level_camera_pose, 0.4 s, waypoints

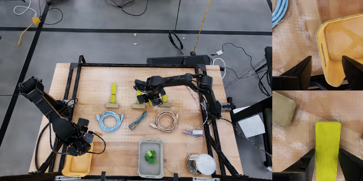R 101 1028 398, -1 100 0, -92 -1 -39, 29. L -284 918 129, -1 100 1, -21 1 -98, 37. Camera 1043, 1 91 41, 100 -1 0
R525757349499600500408499461029 L429729282499600501479501402037

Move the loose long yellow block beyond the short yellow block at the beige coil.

R525753350499600500408499461013
